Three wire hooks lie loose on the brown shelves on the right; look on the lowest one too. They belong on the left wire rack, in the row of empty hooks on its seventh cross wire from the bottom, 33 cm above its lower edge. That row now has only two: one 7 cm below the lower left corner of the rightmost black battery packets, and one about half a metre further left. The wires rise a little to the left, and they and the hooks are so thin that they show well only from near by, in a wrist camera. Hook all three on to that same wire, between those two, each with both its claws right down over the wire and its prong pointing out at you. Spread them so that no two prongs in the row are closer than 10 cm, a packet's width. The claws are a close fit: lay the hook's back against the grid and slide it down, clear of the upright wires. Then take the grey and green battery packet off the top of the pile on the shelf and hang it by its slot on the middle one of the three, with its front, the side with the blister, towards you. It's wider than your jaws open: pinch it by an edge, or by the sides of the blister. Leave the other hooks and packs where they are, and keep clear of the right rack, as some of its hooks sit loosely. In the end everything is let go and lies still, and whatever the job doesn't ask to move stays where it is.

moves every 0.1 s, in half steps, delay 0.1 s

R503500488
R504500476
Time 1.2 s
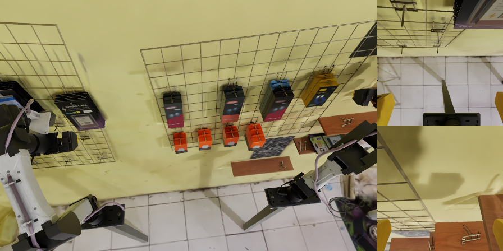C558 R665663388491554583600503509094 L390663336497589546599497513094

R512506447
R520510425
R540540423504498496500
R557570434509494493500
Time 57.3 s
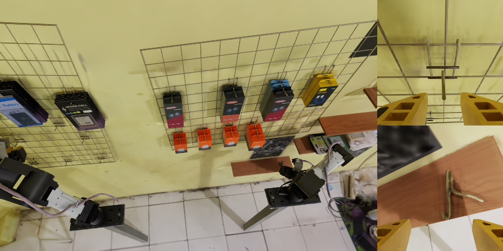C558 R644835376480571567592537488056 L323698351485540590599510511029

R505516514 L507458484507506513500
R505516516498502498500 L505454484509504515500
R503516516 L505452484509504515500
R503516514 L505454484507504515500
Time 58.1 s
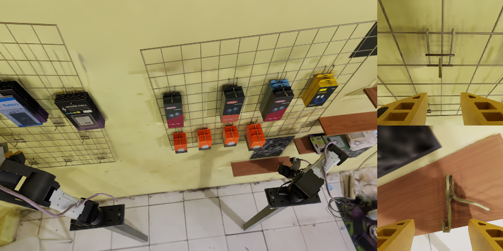C558 R643838379480572567592536488048 L325698345486541590599509511029

R505512512500502498486 L500452498509504517500
R505510510500502498494 L500452500509504515500
R505508508 L500454498509504515500
R505506508 L500454500507504515500
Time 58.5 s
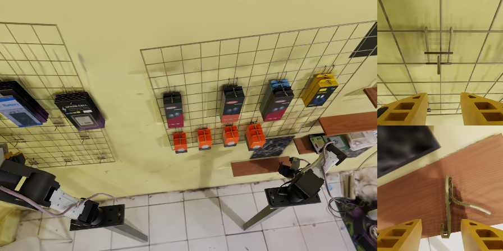C558 R643839380481572567593536488035 L325697345486540591599510511029

R505504508 L500462500507502513500
R506504506 L498474500505502508500
R506504506 L500492498
R504502502
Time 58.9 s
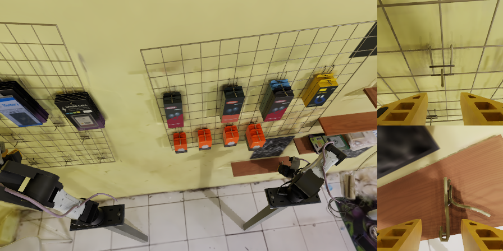C558 R643840381482572567593536487035 L324692345485536592598516510029

hold
hold
L500504500
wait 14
R498500500500500502465 L508500499496500500516
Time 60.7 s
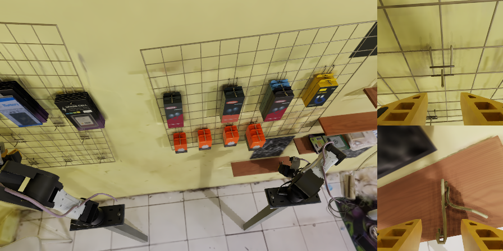C558 R644840381482572567593535487035 L325692345485535592598516510029

R498500500500500502465 L516496499496500502516
R500500500500500500489 L532486496491500507508
R500500500500500500493 L553476494489502513500
R500494500500500500493 L581476488483506517500
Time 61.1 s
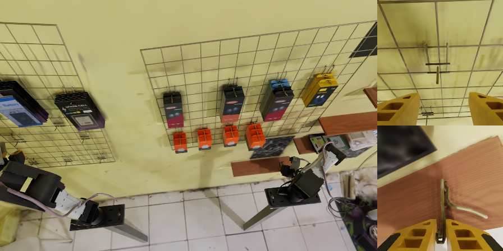C558 R644840381482572567593535487007 L328690344485539591598515511045

R500488500500500500493 L599482485478508520500
R505478482 L610492482476510522500
R512470467 L612500478474512524500
R525438438498492494493 L612510482474514522500
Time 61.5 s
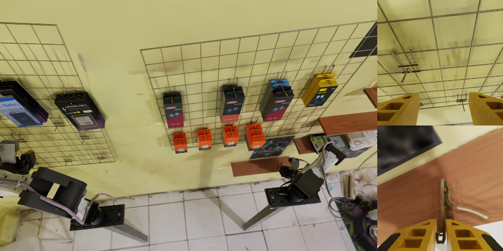C558 R640840376480573565592537486007 L346686341486548587598521505045

R542410421501486490493 L611516486474518520500
R543372431505472482493 L613520494475524514500
R538354445512462475493 L612520498475526510500
R513346453514454473493 L612520502475530506500
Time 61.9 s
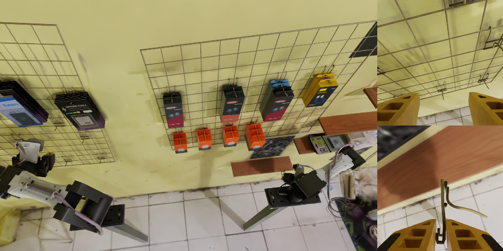C558 R640824361473577559591540488007 L367686340493558582596526490045

R495350454514454475493 L610518504476532504500
R487348461514448477493 L610512504478534500500
R488346469512444475493 L608504502478536498500
R503344486514436467493 L604490500480534497500
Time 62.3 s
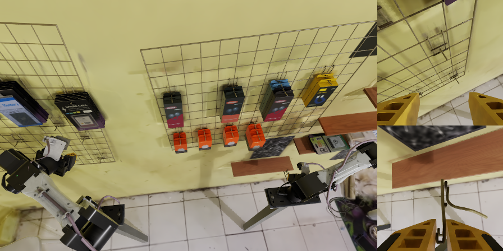C558 R633798352461575553591539511007 L388688341512567573590523464045

R508346495513430465493 L600480501482534497500
R506348504513424463493 L598474497482532497500
R499350512511420461493 L597474493480530495500
R493352516511418459493 L591472491480528495500
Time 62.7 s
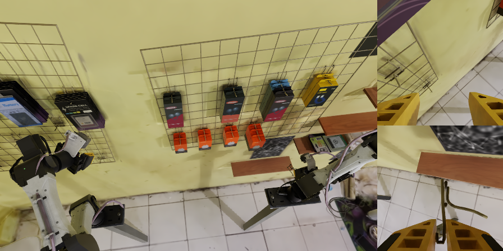C558 R631771352452578540585529544007 L407684340531573561578517440045

R487354515509420461493 L589474489478528494500
R479358512509422459493 L587474488476526496500
R473360510509424461493 L589472489476526498500
R466364505513424459493 L593472491474524500500
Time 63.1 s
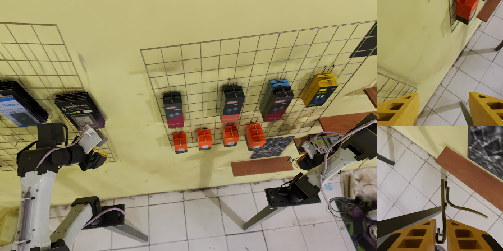C558 R623746353450584520562518577007 L425680338545578543562507422045

R460366501515426459493 L597474493474524502500
R448372492519426457493 L600480497473520506500
R441378486521428459493 L602484502473518508500
R435390477527430460493 L604490502477514508500
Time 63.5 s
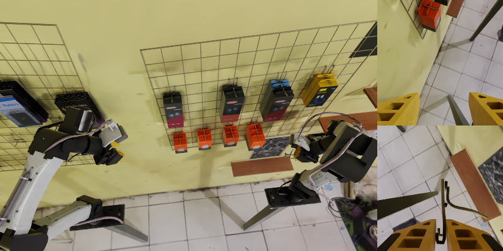C558 R611725350459591506526505596007 L443676337550584521545495411045

R432398473531434462493 L606496504479512509500
R428408473538438469493 L606496498483510509500
R424416476542442475493 L610494498485510509500
R415424482547448489493 L611498494487508509500
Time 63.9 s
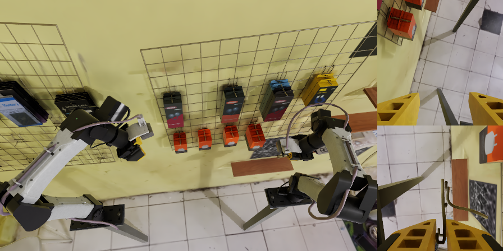C558 R596710344471595509483485597008 L462676337547588504535486407045

R409428485548454500493 L611500492489508509500
R406436491548458508493 L609502490491506507500
R404440497547460512493 L611502490493504508500
R404450501547462512493 L611502494494504506500
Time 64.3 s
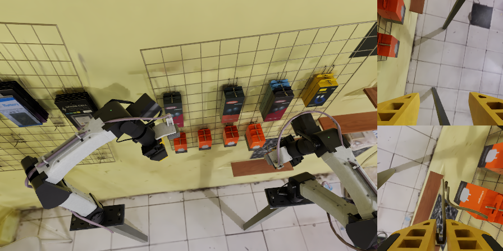C558 R578702341462590522451460577008 L482677335543590496528482406045

R401460505549462510493 L612504498496502506500
R397478508552468504493 L612508504498502504500
R395498510554472498493 L612514506498502502500
R394518502559478494493 L608528502
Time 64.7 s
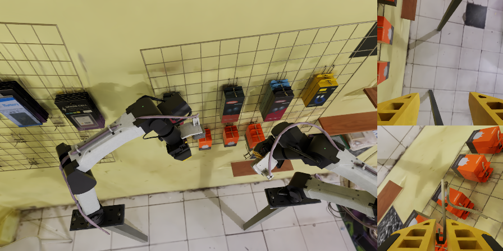C558 R555696339444577532437436543007 L502678336542590492525480405045

R394524496565484493493 L602540498498500502500
R417520486560490496493 L579546494
R439512483556498502493 L557548494
R469504492544504503493 L534538497
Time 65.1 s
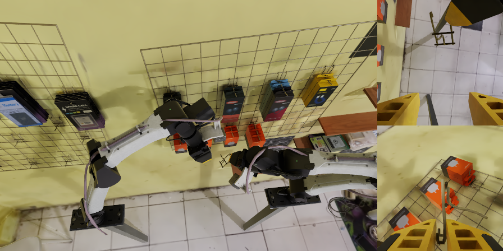C558 R535701333437566541432428512007 L516685335542590490524478405045

R484494497534506504493 L520534495
R496492506526508504493 L511538493
R499492508520508503493 L506534494
R505492512514508501493 L504524494
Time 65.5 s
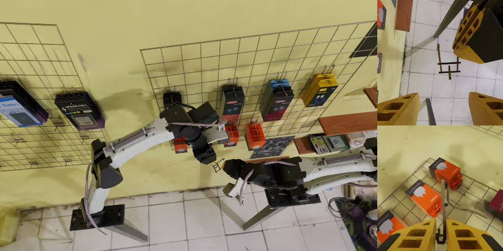C558 R531701330435559548434425502007 L518687335543590491524478405045

R507492513510506501493 L502522494
R505492512508506501493 L502522494
R505492510506504500493 L502520496
R505492510506504500493 L502520496
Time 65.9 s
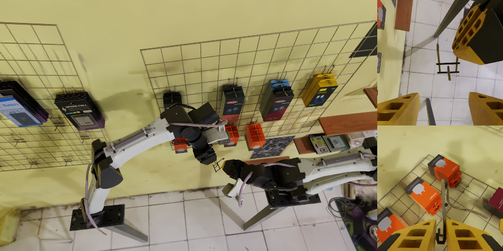C558 R531701330436558550434425502007 L518688335543590491525479405045

R505492508506504502493 L502518496
R505492508506504502493 L502514498
R504494506 L500510500
R502494502 L500506502
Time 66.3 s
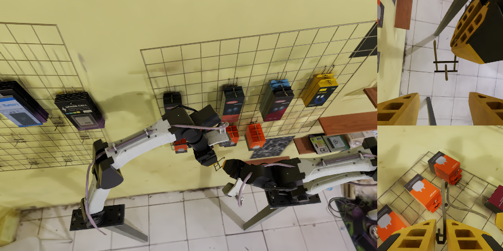C558 R532701331437557553434425501007 L519690335541591491525479405045

R500496500
hold
hold
hold
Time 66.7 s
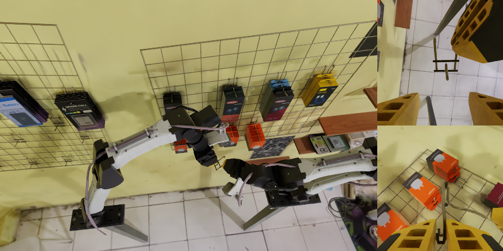C558 R532700332436556553434425500007 L519690335541591491525479405045

hold
L504502498
L508506499500500498500
L508508497
L508512495
L509514493498500500500
L508512495
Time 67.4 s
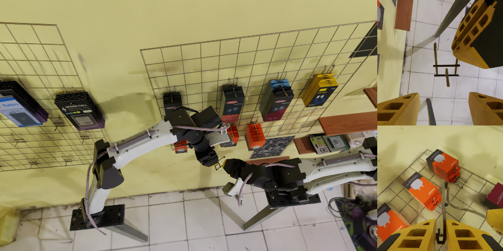C558 R532700332436556553434425500007 L520691335542590492525479405045

L506514494
L508512495500500498500
L507512492
L505512490
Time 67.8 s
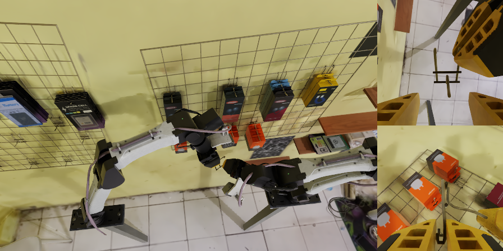C558 R532700332436556553434425500007 L522694335543590491525479405045

L507506492
L506502494
L504508496
L506514496
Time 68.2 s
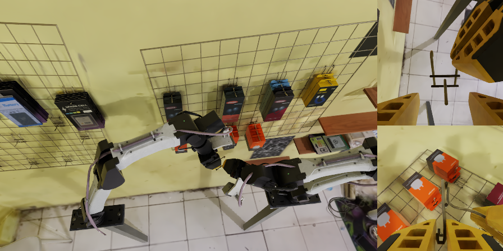C558 R532700332436556553434425500007 L523695334544590492525479405045

L504514496
L506514494498500500491
L506514494498500500491
L504512494498500500495
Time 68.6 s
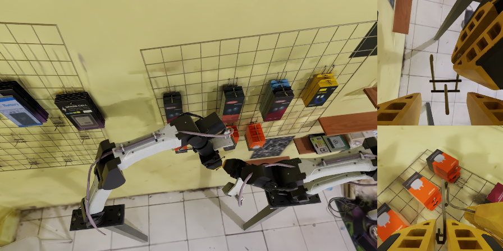C558 R532700332436556553434425500007 L524697334544589492525479405037

L504512494498500502487
L504510494498500502487
L502506494500500500494
L502500496
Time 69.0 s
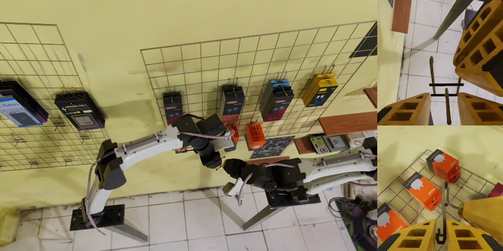C558 R532700332436556553434425500007 L525699334543590491525479406024

L500498496
L498494496
L498494496
L500492498
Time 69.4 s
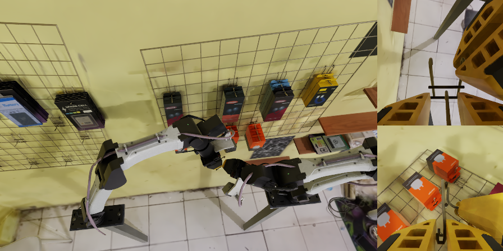C558 R532700332436556553434425500007 L525700334543590491525479406024

L500490498
L500490500
L500490500
L500490500
L500490500
L500490500
L500490500
L500490500
L500490500
L500492500
L500492500
L500492500
L500494500
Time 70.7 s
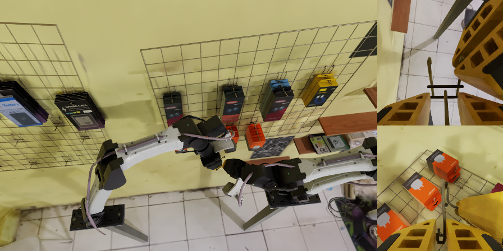C558 R532700331436556553434425500007 L525700333543590491525479406024

hold
hold
hold
L500500500500500500476
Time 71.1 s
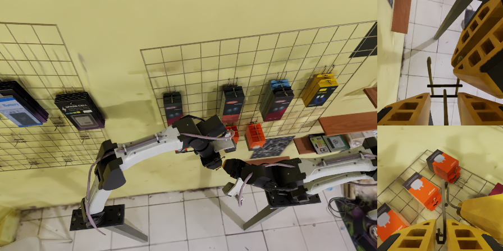C558 R532700331436556553434425500007 L525699333544590491525479406024

L500500500500500500476
L500500500500500500493
hold
hold
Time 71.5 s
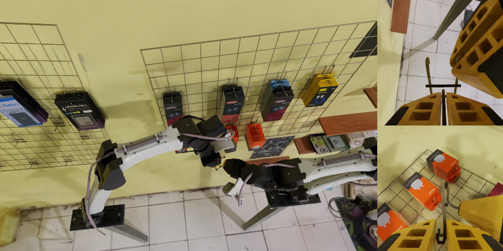C558 R532700331436556553434425500007 L525699333544590491525478406003

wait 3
R500500500500500500517
R500500500500500500517
R500500500500500500513
hold
hold
